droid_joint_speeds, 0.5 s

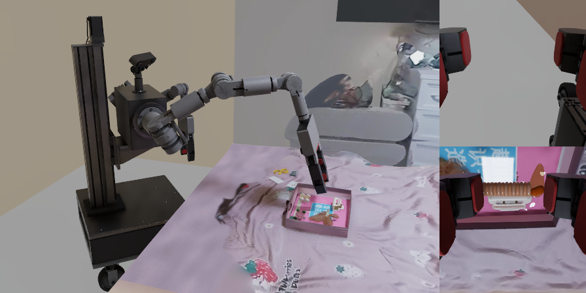R joints 31 73 -94 -25 -10 -77 25, 649 -736 95, 28 -16 -95, 67 74 7, 76. L joints -127 -57 131 -118 -53 116 -57, 465 424 -160, 2 -2 -100, -3 -100 1, 106. Torso joints 183. Base. Head -52 38. Camera -407 -2050 859, 38 86 -34, 91 -41 0

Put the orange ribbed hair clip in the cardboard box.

[-0.08, -0.01, 0.01, -0.02, 0.00, 0.06, 0.02, 0.28, 0.00, 0.00, 0.00, 0.00, 0.00, 0.00, 0.00, 0.00, 0.000, 0.000, 0.000, 0.000, 0.00, 0.00]
